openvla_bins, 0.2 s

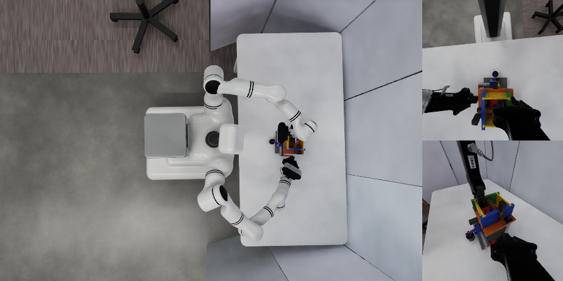R 430 94 1915, 35 -59 72, 87 50 -2, 0. L 406 -30 1855, -1 5 100, 5 -100 5, 18. Camera 2007, 0 -3 -100

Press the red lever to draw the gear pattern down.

128 128 133 128 128 128 0 128 128 128 128 128 128 79
